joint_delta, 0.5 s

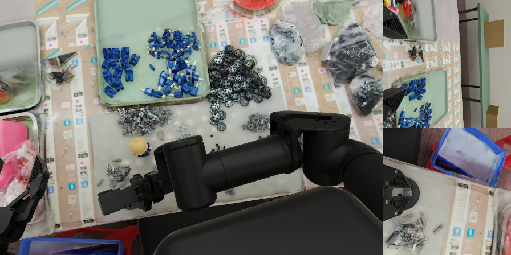R joints -41 -8 87 -109 -25 69 14, 183 204 29, -9 49 -87, 99 17 0, 14. L joints 0 115 -83 -135 48 -57 38, 292 359 269, 91 -16 -37, -17 -98 0, 78. Camera 157 35 853, 22 -4 -97, -20 -98 0

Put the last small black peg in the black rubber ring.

R512390423330455584477501 L500500500500500500500501
